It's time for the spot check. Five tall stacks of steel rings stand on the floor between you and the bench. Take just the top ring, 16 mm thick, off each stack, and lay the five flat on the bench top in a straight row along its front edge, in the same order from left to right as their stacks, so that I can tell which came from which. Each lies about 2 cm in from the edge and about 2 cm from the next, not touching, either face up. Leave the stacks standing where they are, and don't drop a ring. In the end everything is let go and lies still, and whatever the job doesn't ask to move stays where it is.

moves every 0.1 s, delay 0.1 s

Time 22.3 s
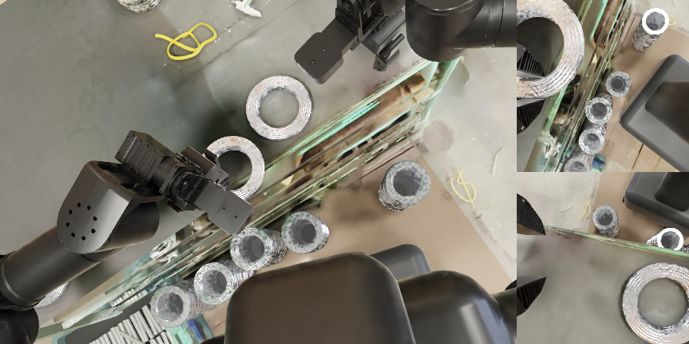C576 R509693326500600500430500572044e587624294 L440706274503600496443498418024e374656220

L482503522503494503490e498487502
L493500511e498488502
L495497506
L500497503
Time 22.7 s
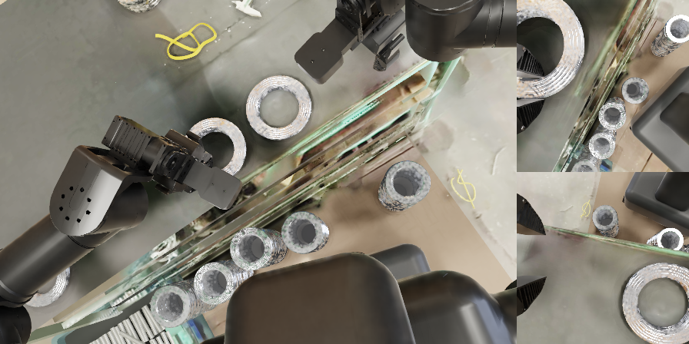C576 R509693326500600500430500572044e587624294 L434707280500600499449499414024e373653220

L500497503
L500497503
L501498502
L501498502
L501498502
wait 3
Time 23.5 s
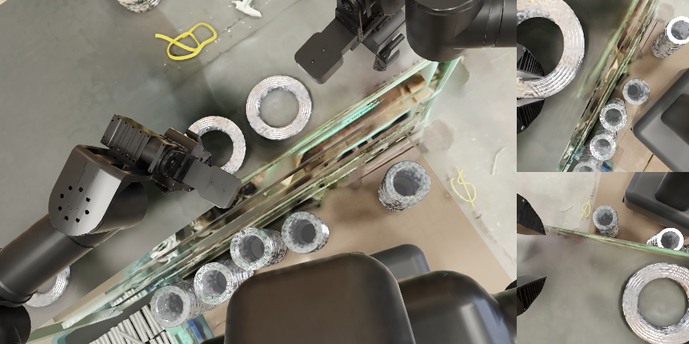C576 R509693326500600500430500572044e587624294 L434707281500600500449499414024e373653221

hold
L500506500
L500512500
L500515498
L500513498e499494499
L500509498e498491500
